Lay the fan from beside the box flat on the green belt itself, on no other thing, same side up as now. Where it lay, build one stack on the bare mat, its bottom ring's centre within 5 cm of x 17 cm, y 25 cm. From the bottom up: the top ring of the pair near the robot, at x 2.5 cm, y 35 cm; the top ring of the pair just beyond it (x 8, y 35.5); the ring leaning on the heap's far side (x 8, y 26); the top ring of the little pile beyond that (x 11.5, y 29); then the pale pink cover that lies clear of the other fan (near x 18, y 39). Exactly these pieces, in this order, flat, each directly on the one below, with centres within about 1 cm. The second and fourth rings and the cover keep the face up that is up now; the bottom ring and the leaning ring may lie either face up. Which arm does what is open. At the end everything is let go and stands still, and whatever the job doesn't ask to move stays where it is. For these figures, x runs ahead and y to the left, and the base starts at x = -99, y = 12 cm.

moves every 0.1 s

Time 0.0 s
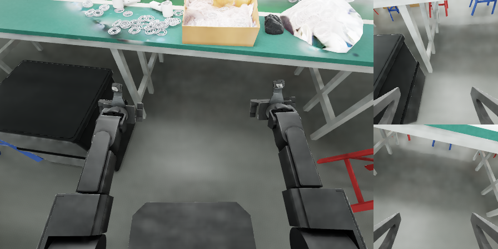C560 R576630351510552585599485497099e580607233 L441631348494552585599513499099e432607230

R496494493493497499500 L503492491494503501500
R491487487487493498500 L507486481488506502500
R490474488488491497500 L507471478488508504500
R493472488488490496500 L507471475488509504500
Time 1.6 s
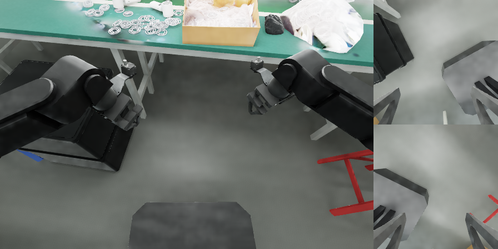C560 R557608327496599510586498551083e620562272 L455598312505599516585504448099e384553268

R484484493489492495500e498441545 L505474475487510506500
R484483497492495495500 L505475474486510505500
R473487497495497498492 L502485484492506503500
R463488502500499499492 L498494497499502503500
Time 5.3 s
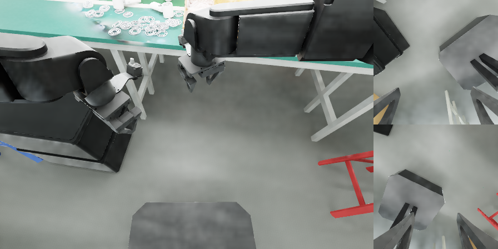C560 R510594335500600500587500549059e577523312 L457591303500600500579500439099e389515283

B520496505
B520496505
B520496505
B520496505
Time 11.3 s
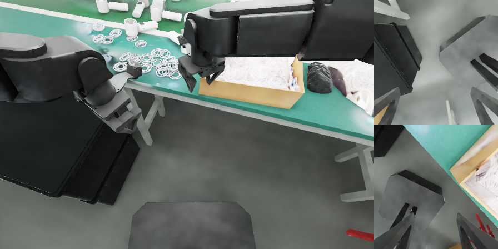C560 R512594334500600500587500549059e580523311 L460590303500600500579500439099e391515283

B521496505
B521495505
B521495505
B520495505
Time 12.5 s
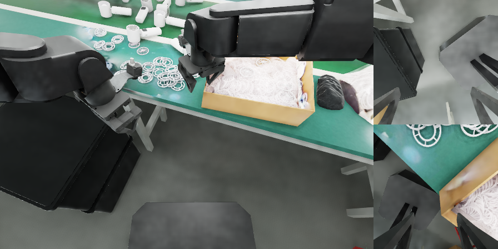C560 R512593331500600500587500549059e580522308 L460590299500600500579500439099e391514279

B520496505
B520496505
B520496505
B520496505
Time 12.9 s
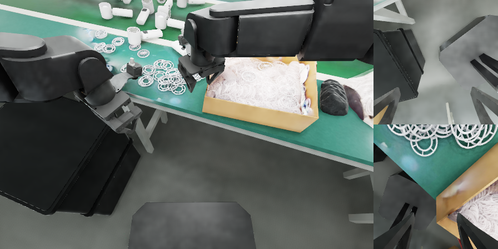C561 R510592332500600500587500549059e578522308 L458589300500600500579500439099e390513280

B521496505
B521496504
B521497504
B520497505
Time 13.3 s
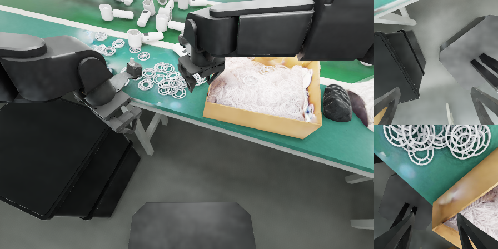C560 R508597336500600500588500548059e576526312 L455593305500600500578500438099e387518286

B520497505
B520497505
B520497505
B520497505
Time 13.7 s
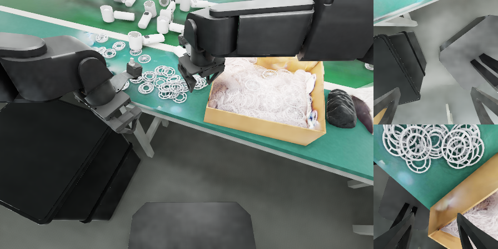C560 R512591337500600500587500549059e580521314 L460588306500600500579500439099e392512286

B520497504
B520497504
B521497505
B521497505
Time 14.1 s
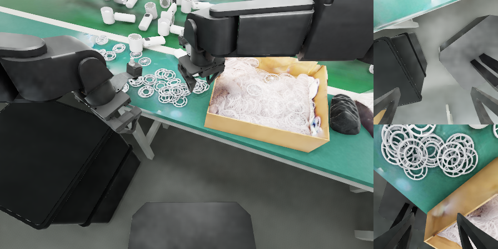C559 R509592338500600500587500549059e577521315 L457588306500600500579500439099e389513285

B521498505
B521498505
B520498505
B520497505
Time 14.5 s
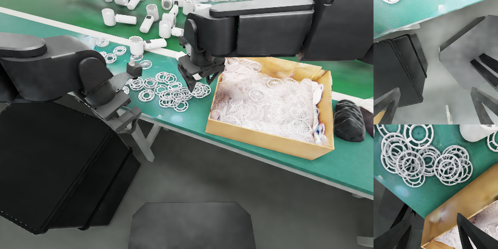C561 R511594336500600500587500549059e579523312 L459591304500600500579500439099e391515284

B520497504
B520497504
B521497505
B521497505
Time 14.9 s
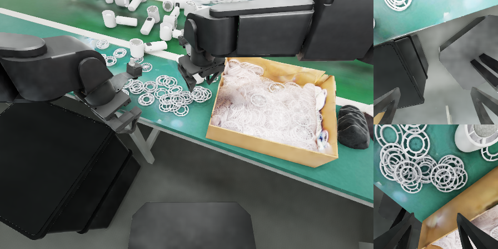C560 R510595340500600500587500550059e578524317 L458591308500600500580500439099e390516288

B521497505
B521497505
B520498505
B520498505
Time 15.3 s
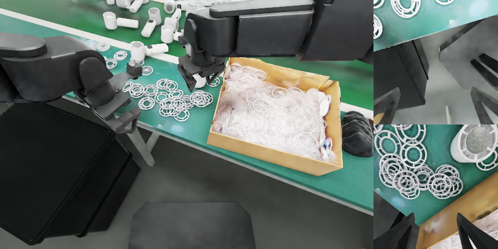C560 R510593336500600500587500549059e578522313 L457589304500600500579500439099e389514284

B520498505
B520497505
B520497505
B521497504
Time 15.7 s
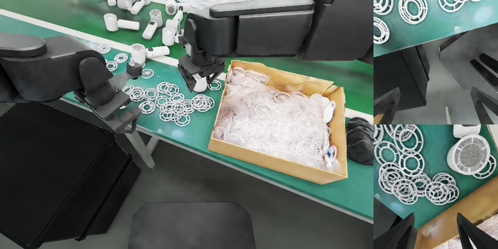C559 R509590339500600500587500549059e577519316 L457587307500600500579500439099e389511287

B521497504
B521497504
B521497505
B521497505
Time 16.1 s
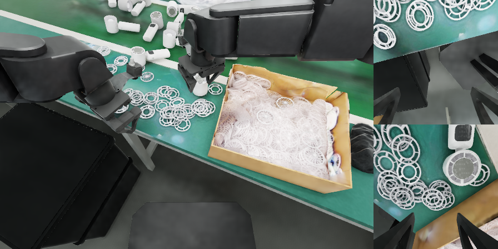C560 R512593337500600500588500548059e579522313 L459589306500600500579500438099e391514286

B520497505
B520497505
B520498505
B520498505
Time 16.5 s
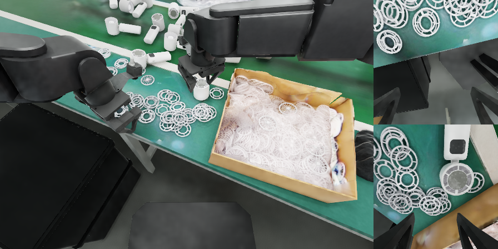C560 R510593336500600500587500549059e578522313 L457589305500600500579500439099e389514284

B521498505
B521497505
B521497504
B521497504
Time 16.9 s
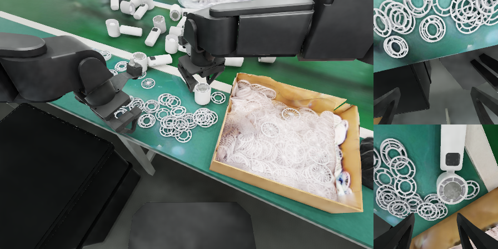C560 R509595336500600500587500548059e576524312 L456591305500600500579500438099e388516285

B520497505
B520497505
B520497505
B520497505
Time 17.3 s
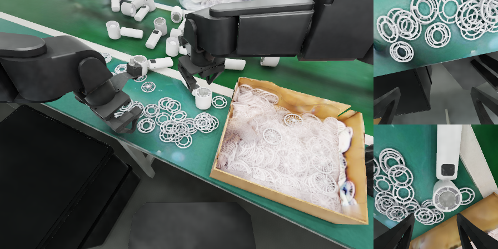C560 R511591338500600500588500548059e578520314 L458588307500600500579500438099e390512288

B521497505
B521497504
B521498504
B521498505
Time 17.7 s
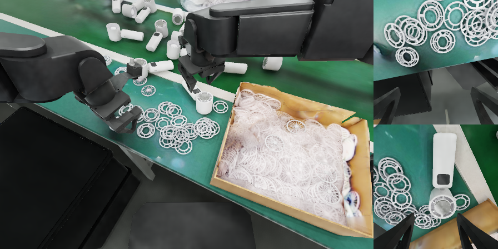C560 R510593338500600500587500549059e578522314 L458589306500600500579500439099e390513286

B520498505
B520497505
B520497505
B520497505
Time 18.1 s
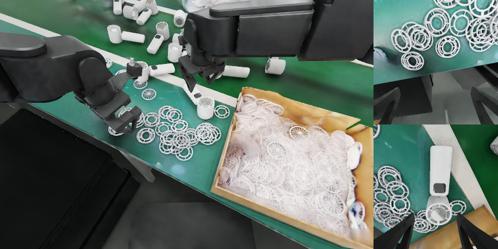C560 R510592339500600500587500548059e578521315 L458588307500600500579500438099e390513288

B521497505
B516498503
B511499502
B506500501
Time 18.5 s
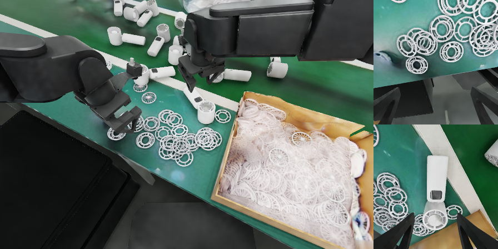C560 R513590336500600500588500548059e580519312 L460586305500600500578500438099e391510286

hold
hold
hold
R500509501499502500500
R500516501
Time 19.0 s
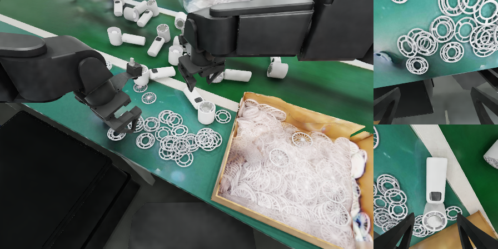C560 R509595337500600501588499547059e576524312 L456591305500600500579500438099e388515285

R500515501
R499517497499502500500
R497516498e493502501
R497515498e492501502
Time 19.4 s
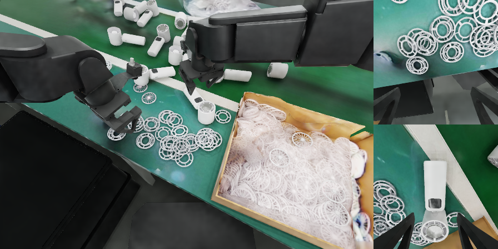C560 R509601337499600500589501545059e576526312 L456591305500600500579500438099e388515285

R499512499
R498509502500501500500
R498508502
R497510500
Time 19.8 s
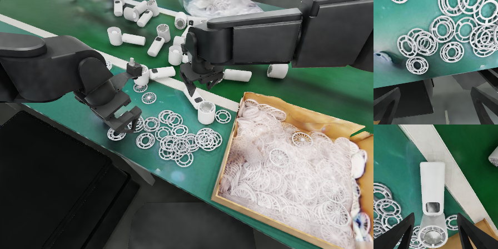C560 R509602338500600501590500544059e575526312 L456591305500600500579500438099e388515285

R497511498
R497508498
R497505498
R497504498
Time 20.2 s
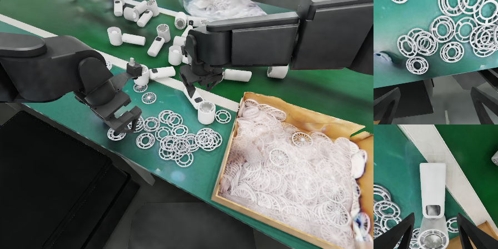C560 R509604338500600500590500544059e574528312 L456591305500600500579500438099e388515285

R497504498
R498504498
R498504498
R499502499
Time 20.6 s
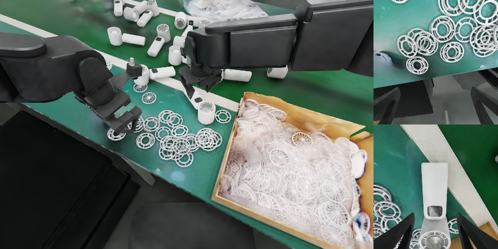C560 R509605337500600500590500544059e574528312 L456591305500600500579500438099e388515285

hold
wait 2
R500509499
R500518498
R501521496
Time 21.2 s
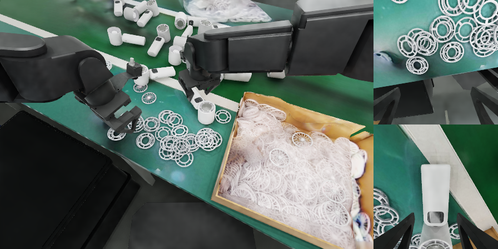C560 R508608337499600501590500545059e573530312 L456591305500600500579500438099e388515285

R501518498
R501510501
R501506501 Le503492502
R501503500500501500473 Le503492502
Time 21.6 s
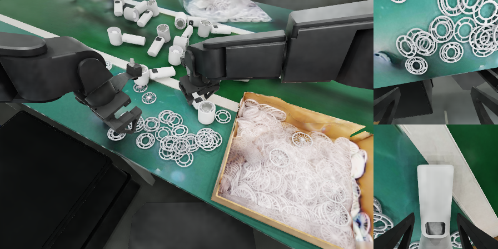C560 R509613337500600500590500544053e573534312 L456591305500600500579500438099e388514285

R500501500500501500473
R500501500499500500485
R500500500500500500494
R500500500500501500494
R500500500500501500494
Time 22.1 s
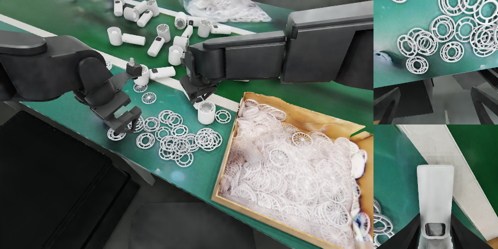C560 R509613337500600500590500544039e573533312 L456591305500600500579500438099e388513286

R500486500500500500504
R500472500
R502461502500496500500
R505452509502493501500
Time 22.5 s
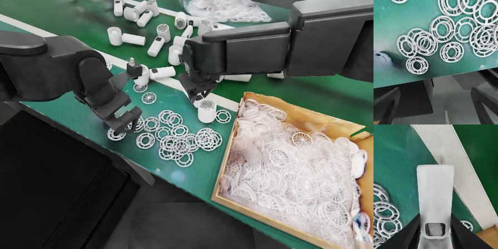C560 R508606336501600498588500548039e573529312 L456591305500600500579500438099e389513286

R509454512502493501500
R522463512501494501500
R531468513501494501500
R535471513501495501500 Le502493501
